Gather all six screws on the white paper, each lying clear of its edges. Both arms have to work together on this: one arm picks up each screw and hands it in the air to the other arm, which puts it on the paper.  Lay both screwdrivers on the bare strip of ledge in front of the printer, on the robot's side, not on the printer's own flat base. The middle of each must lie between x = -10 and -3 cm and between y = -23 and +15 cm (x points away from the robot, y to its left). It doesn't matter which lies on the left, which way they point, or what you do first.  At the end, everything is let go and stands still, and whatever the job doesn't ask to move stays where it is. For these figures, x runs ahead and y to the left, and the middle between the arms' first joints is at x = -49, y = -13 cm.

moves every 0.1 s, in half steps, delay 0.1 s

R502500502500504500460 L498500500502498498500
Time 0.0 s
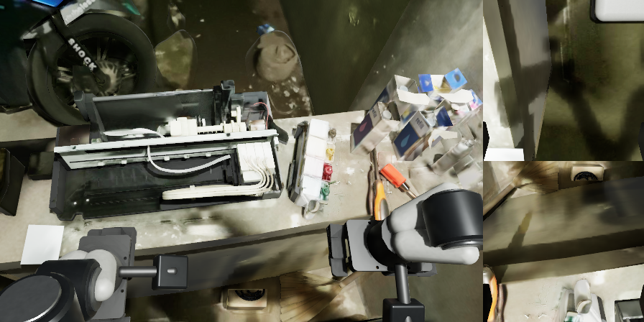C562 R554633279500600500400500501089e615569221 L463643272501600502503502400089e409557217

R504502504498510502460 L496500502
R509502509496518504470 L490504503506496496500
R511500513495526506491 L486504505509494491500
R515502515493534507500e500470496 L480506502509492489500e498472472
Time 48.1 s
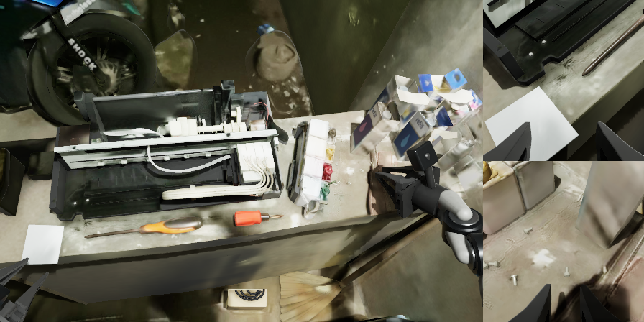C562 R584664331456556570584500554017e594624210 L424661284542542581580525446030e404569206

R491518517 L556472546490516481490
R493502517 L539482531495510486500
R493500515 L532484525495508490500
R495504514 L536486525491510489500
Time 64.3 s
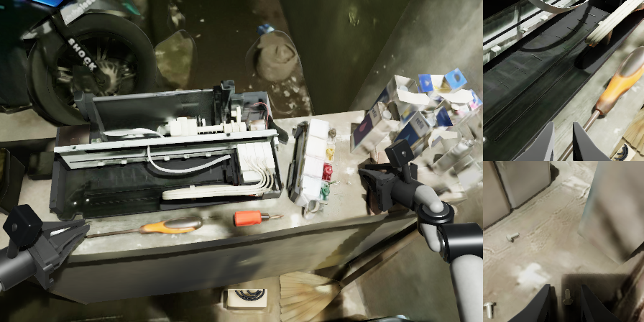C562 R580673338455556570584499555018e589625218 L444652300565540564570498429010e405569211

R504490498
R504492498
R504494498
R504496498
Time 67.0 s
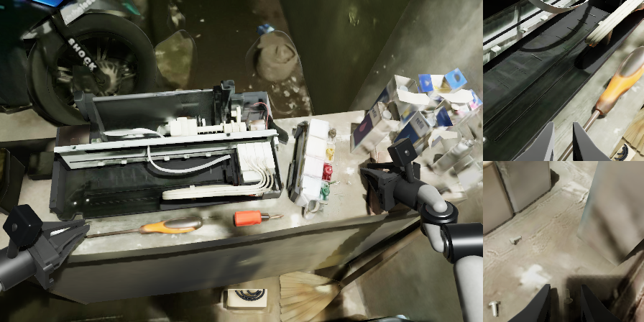C562 R581672337455556570584499554018e590624217 L444652300565540564570498429010e405569211

R502506504
R497500506
R496502504
R494504502
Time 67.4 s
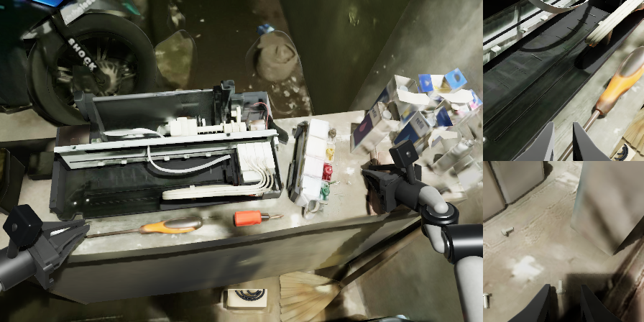C562 R582673337456557570584500554018e590624217 L444652300565540564570498429010e405569211

R494506502
R494506502
R496506502
R496504502
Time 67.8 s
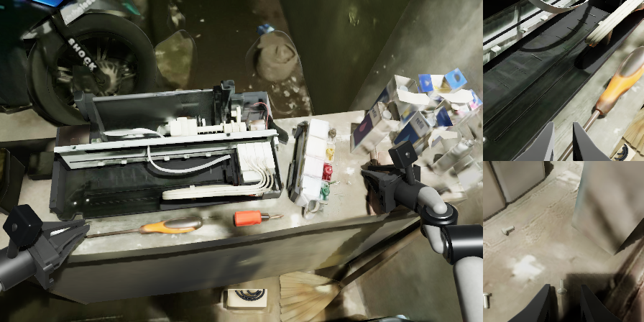C562 R582674337456556570584500554018e590624217 L444652300565540564570498429010e405569211

R496502504
R496502502
R496502502
R496502502
R496502502
R496502502
R496502502
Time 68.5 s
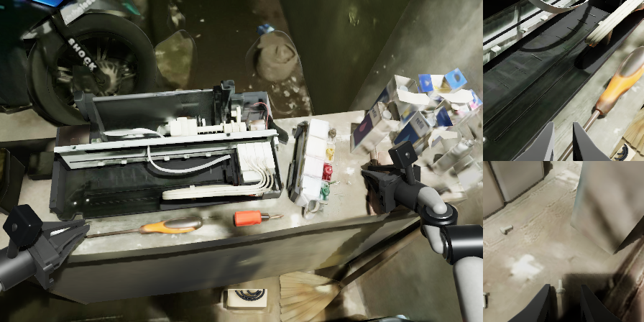C562 R582674337456556570584499554018e590624218 L444652300565540564570498429010e405569211

R496502502
hold
hold
hold
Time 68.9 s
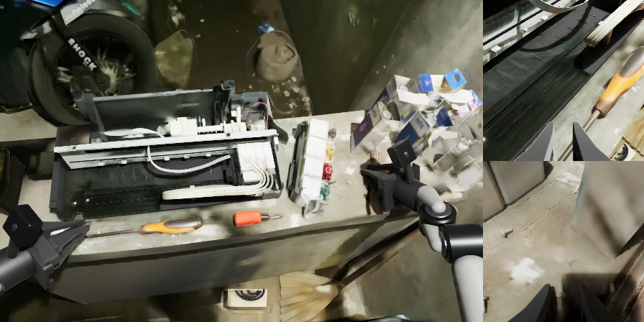C562 R581674338456556570584499554018e590624218 L444652300565540564570498429010e405569211

hold
R496500500
R494498500
R494498500
R496498500
R496500500
R496500500
R496502498
hold
R498502500
R498504500
R498502498
R500504498
hold
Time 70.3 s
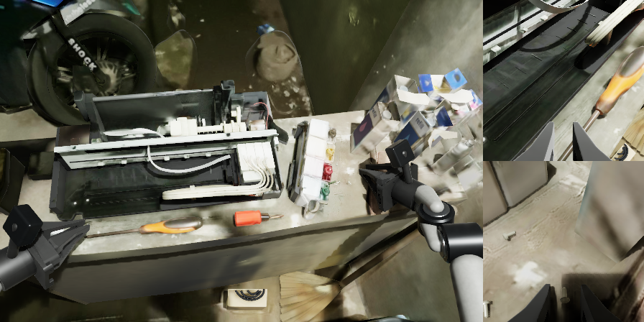C562 R581674338456556570584499554018e589625218 L444652300565540564570498429010e405569211

hold
R500504498
R500504498
R500504498
hold
R500502498500500500495
R500502498500500500495
R500500500500500500493
R502500500500500500495
R504498502500500500495
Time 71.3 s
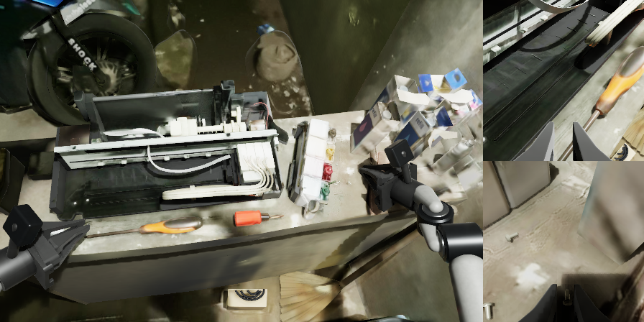C562 R580674338455556570584499555008e589625218 L444652300565540564570498429010e405569211

R504498502500500500495
R504500500
R506500500
R506500500
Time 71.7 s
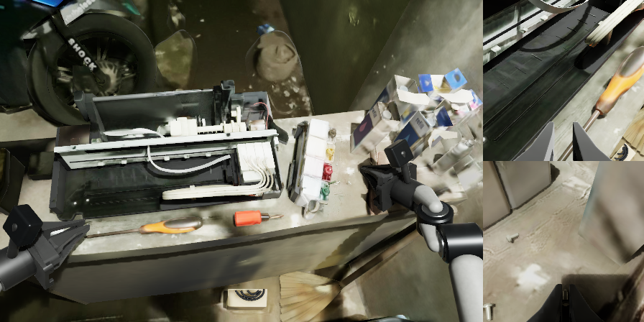C562 R580674338455556570584499555004e589625218 L444652300565540564570498429010e405569211

R504500500500502500506
R504500500
hold
R504498502
R506498502
R506498500
R506498500
R504498502
R504498502
R504498502
R504498500
R506498500
R504498502
R504498502
R504498502
R504498500
R504498500
R504498502
R504498500
R504498500
R504498500
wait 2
R502496500 L506496502498502498500
R502492500 L512492501498502496500
R500480498502498500500 L524480504495506492500
R496464496 L532476503493508491500
R485448489508490501500 L539468507491510487500
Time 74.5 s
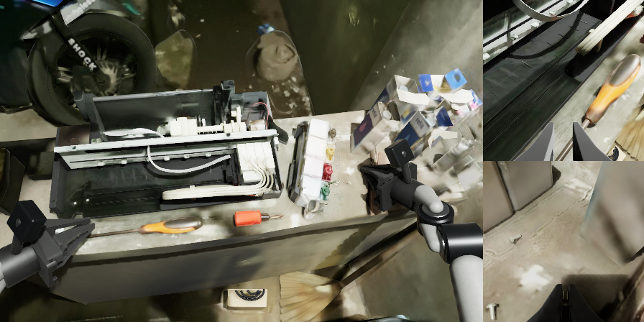C562 R579672338455556570584499555004e590625217 L447650300569540561568494427010e405568211

R474440482514484501500 L545464506489512485500
R465446469518480503500 L545462508491514487500
R455450462520476504500 L543462509493512487500
R465468469514480503500 L529474506495508490500
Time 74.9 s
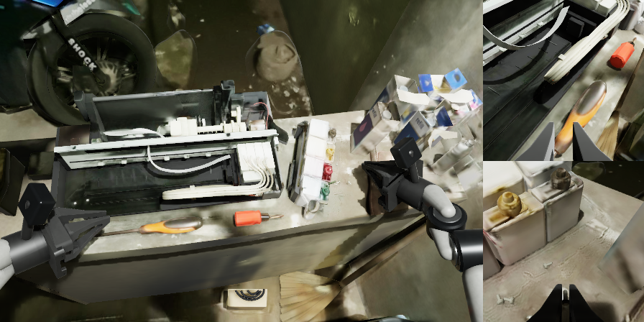C562 R575661334448548570578493563004e592625211 L455643301577537552561482423010e406566212

R465468469514480503500 L532476503493510491500
R459452465520476502500 L537472505491510487500
R463460471516480503500 L533472509495508488500
R463466469516478503500 L533474507495510490500
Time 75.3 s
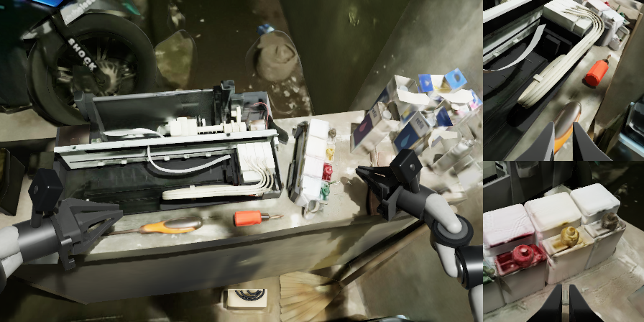C562 R568654328437539567568486572004e594625205 L462638301583533545555474420010e406565213

R457456461520474502500 L537472505491512489500
R465462469516480503500 L533472505493508489500
R463464471516480503500 L535470507495508488500
R457456465520474502500 L539474505491512487500
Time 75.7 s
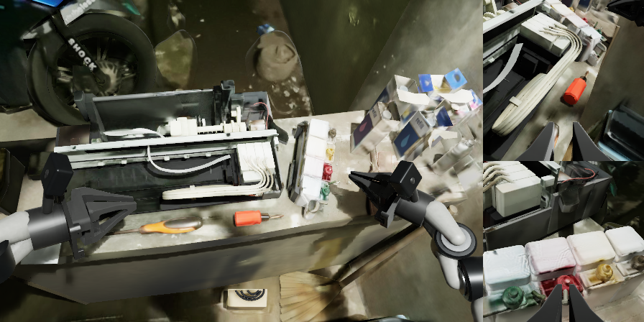C562 R561647322428531562558478579004e594625201 L468634302587530539547466419010e406565214

R463460471518478503500 L533476505495510490500
R462460475518480503500 L531472508495508490500
R450456472520476502500 L537472505491510487500
R456460480516480503500 L531474506493508491500
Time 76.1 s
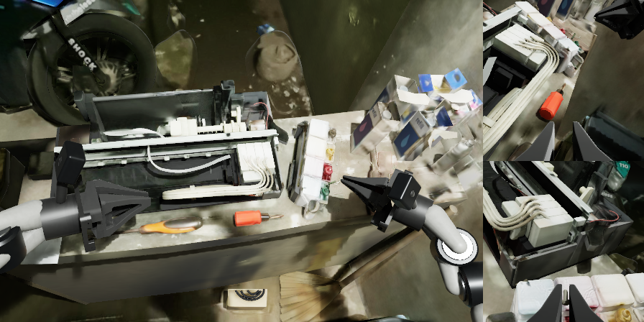C562 R554640316419522554546468583004e594626200 L474629303592525531539458418010e407566217

R453462486516478503500 L531474508493508491500
R443454485522474504500 L535472505491510489500
R455460492518480503500 L531474506495510488500
R457464495516480503500 L529474508495510488500
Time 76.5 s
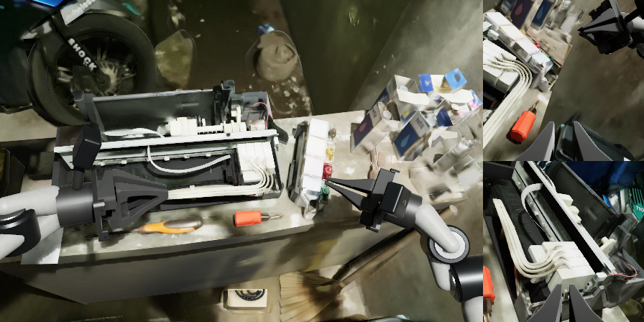C562 R544633312411515543534458584004e594626202 L482623303596519523529451418010e408567220

R445460492520476502500 L529476508491508489500
R453462496518480501500 L527476508493506491500
R458460497520480500500 L531474508493508491500
R447460494522476500500 L533472507491510489500
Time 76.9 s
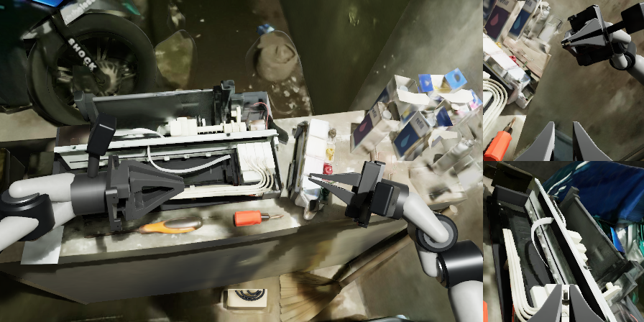C562 R535626311406509532524449583004e592626207 L488619304598513516521445419010e410568223

R453464494518480501500 L527476508495508490500
R457460495520480500500 L529476508495508490500
R447460492522476500500 L533474507491510489500
R451464492518480501500 L529474506493508491500
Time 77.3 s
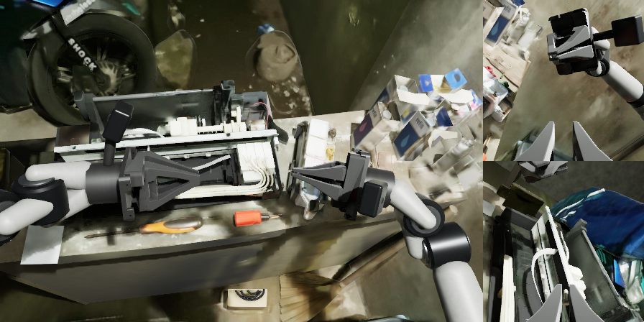C562 R524619309401504516510438577004e589626215 L495613305599506508510438422010e412570227

R457462495518482501500 L527474508495506492500
R455466494518480501500 L525478506495504492500
R451464492518480501500 L523480508498504494500
R461468495516486501500 L518484505
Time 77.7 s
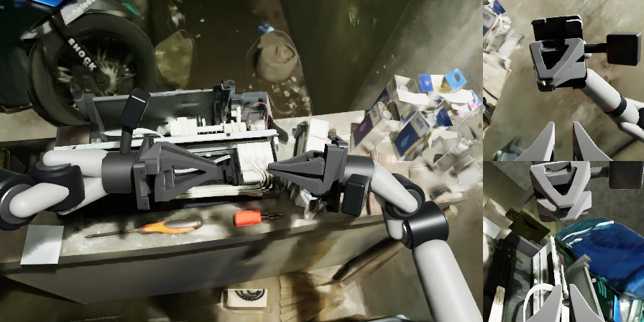C562 R516613308400501506503430572004e586625221 L500609306600501505505436423010e413571230

R470476496512490499500 L510488505
R473482494508490499500 L506492505
R480484496508492499500 L506494505
R484486497508494499500 L506494505498500498500
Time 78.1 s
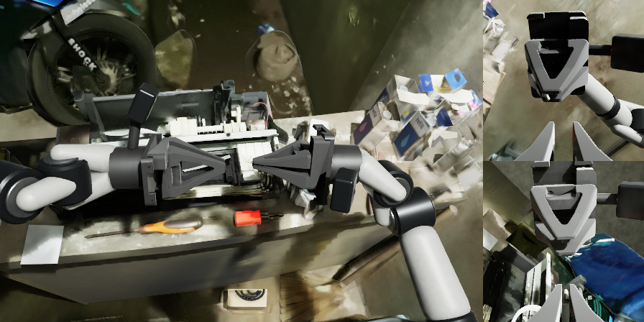C562 R511609308400500500499426567004e583625226 L502607306600501504503436423010e414571231

R488490497506494500500 L504496506
R488492497504496498500 L502496502
R488492495 L498498504
R488490495504496500500 L498498504
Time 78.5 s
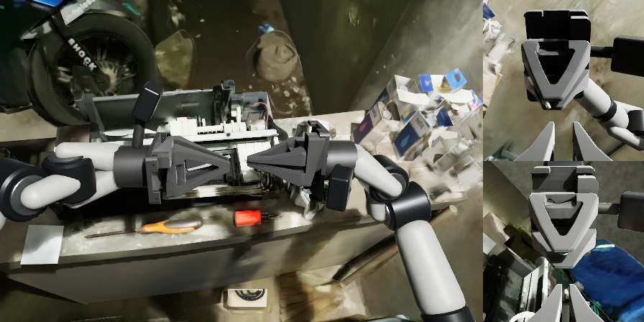C562 R509608308400501497498424565004e582624227 L503607306600500503502435424010e415572232

R488488495504496500500
R488488497 L498498504
R492490497504496500500 L498498504
R492492497
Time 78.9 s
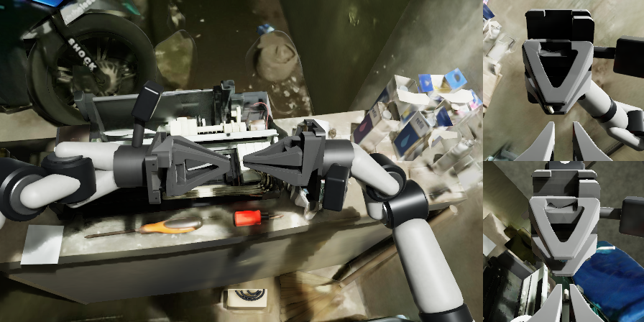C562 R507607307400501496497424565004e582624228 L503606306600499503502435424010e415572232

R494492498
R498498498
R498498496
R498498496
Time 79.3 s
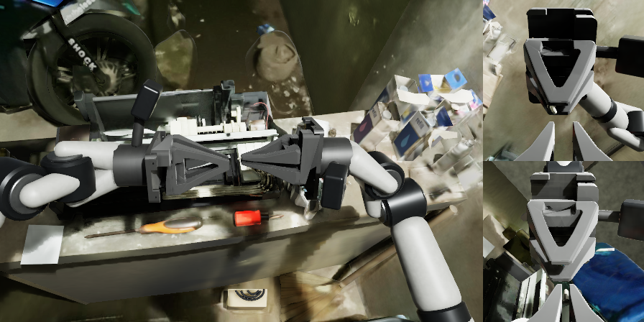C562 R507606308400500496497424564004e582624229 L503606307600500503502435424010e415571232

R498498496
R498498496
R498498496
R498498498
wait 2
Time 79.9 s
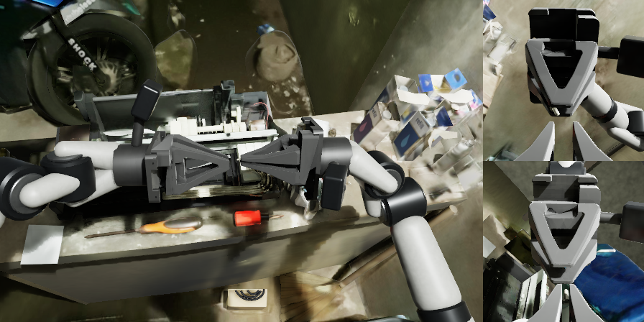C562 R507606307400501495496423564004e582624229 L503606307600500503502435424010e415571232

hold
L506502500
L510502501
L510500499
L510502499
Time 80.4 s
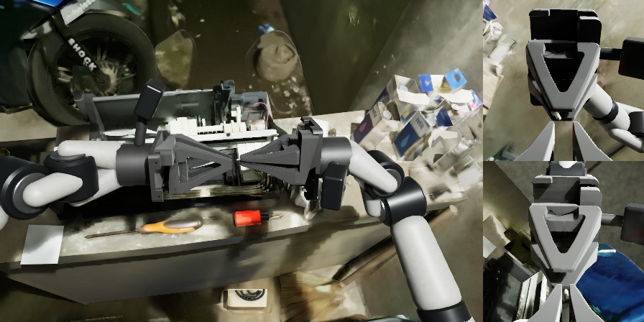C562 R506606307400501495496423564004e582624229 L504606307600500504503435424010e415572232

L510502499
L510502499
L508502499
L508504497
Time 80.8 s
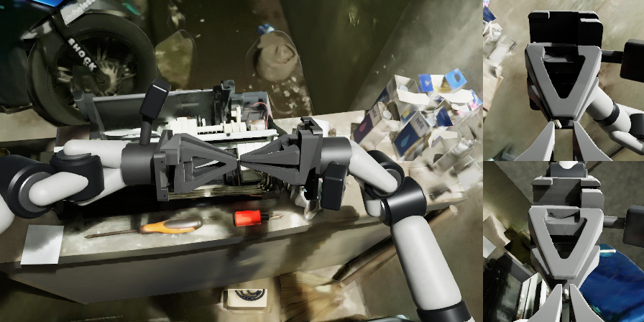C562 R506606307400501495496423564004e582624229 L506606307600500504502435424010e415572233

L508504497
L508502497
L506502498
L504502498
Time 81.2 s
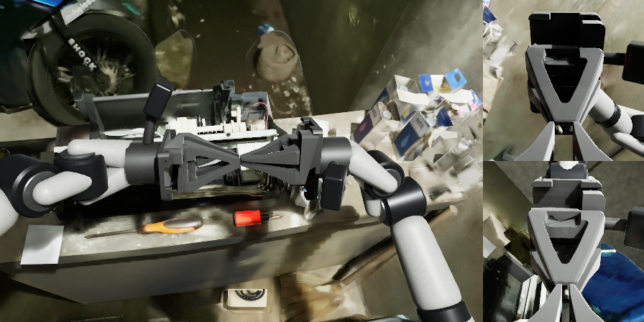C562 R506606307400501495496423564004e582624229 L507606308600500504503436424010e416573233

L502502496
L502502496
L502502496
L502502496
L502502496
hold
L502500498500500500495
L502500500500500500495
L500500500500500500495
hold
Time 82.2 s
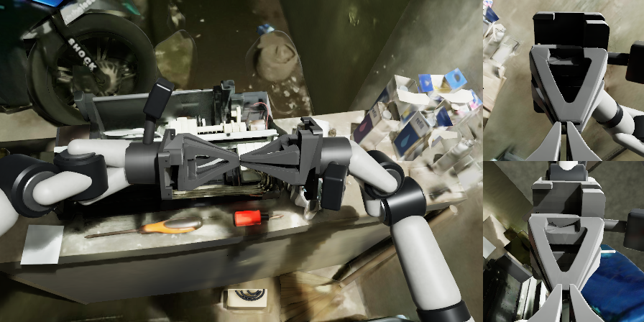C562 R506606307400501495496423564004e581624229 L507607308600500505504435424003e416573233

hold
hold
L502498498500500500506
hold
hold
hold
L502498498
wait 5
R500500500500500500515
R500500500500500500515
R500500500500500500509
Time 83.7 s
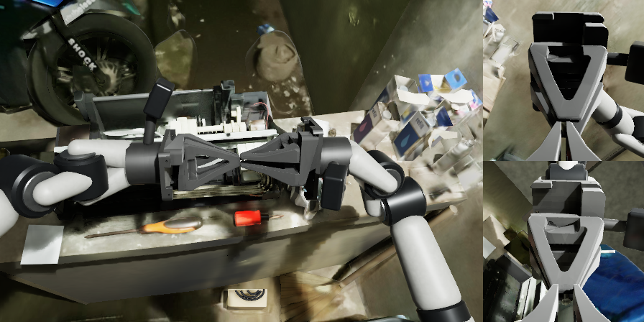C562 R506606307400501495496423564013e581624229 L507606308600500505504435424003e416573233

hold
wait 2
R508506501498502500500 L488504501
R518514503496504500500 L476506500502498502500
R539526507492508499500 L456518498507494507500
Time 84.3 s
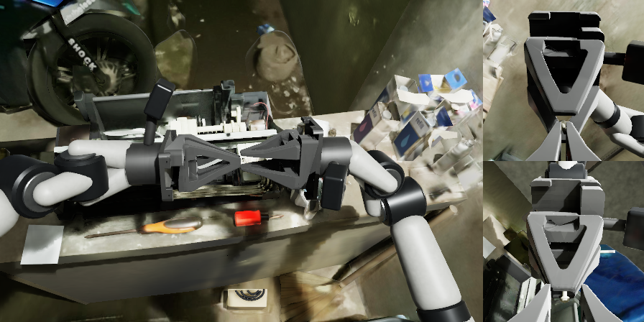C562 R507606307400501495496423564018e582624228 L506606307600500504503435424003e415572232

R557540509486514497500 L440528497511488513500
R563548511482518497500 L437540493511486517500
R561548509480520500500 L437546493512484519500
R553536508482516499500 L445540494511486517500
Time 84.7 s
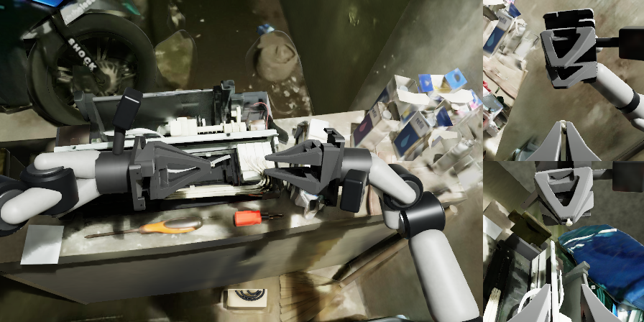C562 R517614309400503504501429571018e586624223 L495611307599507512514442420003e412569227

R553536508482516499500 L447542494511484517500
R557536509482520499500 L445544494512482519500
R553536508482518499500 L447544492510484519500
R551538506482518499500 L447542494512486519500
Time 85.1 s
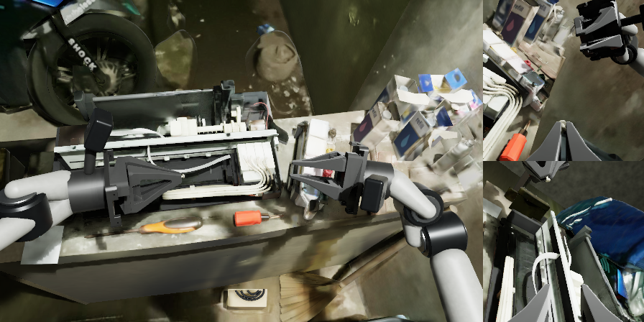C562 R528621311401505516509439578018e590625217 L485619306595518525530451418003e409566221

R555538510482520499500 L445542494514484519500
R553536508484518497500 L449540494511484517500
R551536506482518497500 L449542492512484519500
R557538509480520500500 L445542494514484521500
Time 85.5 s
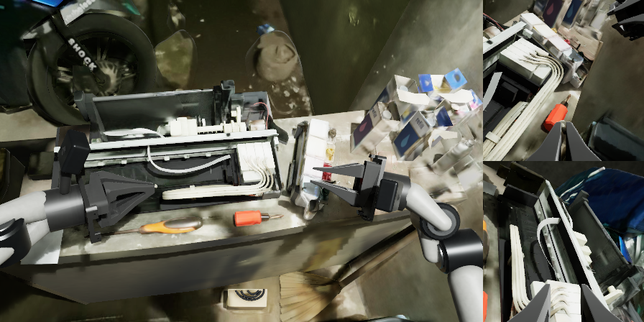C562 R539629313404510527518449584018e593624211 L474627306589527537545464418002e407564216

R553536508484518499500 L449540492511486517500
R553538508484518499500 L447542492511484517500
R561542511480520500500 L443546493514482519500
R557540509482520499500 L447542492509486517500
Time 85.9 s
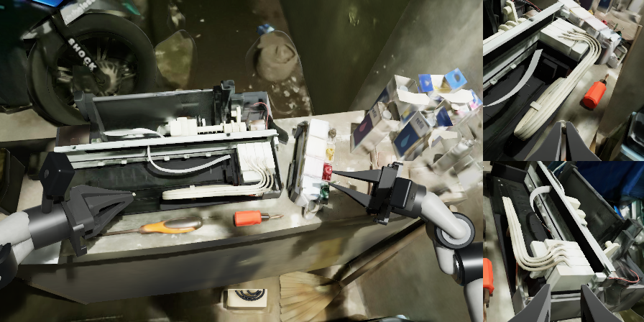C562 R549636315408515537528458587018e595624207 L465634305581533549557478421002e406564213

R553542512482520497500 L443544493510484519500
R553548516480520498500 L437544495514482523500
R549542516482518497500 L445544492511484517500
R544544522482520497500 L443544493509484517500
